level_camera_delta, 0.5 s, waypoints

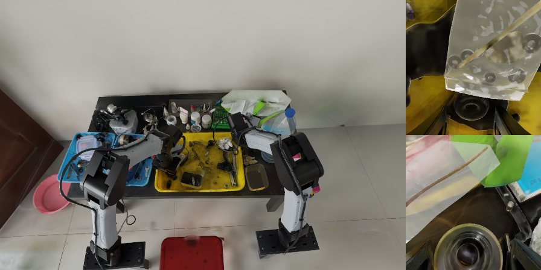R 181 875 563, 30 77 56, 90 -3 -43, 65. L -169 907 414, -1 100 -1, 93 1 -36, 40. Camera 925, -2 84 55, 100 3 0

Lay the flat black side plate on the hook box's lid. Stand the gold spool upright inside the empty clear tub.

R496504500498499502501 L499507499500499501501
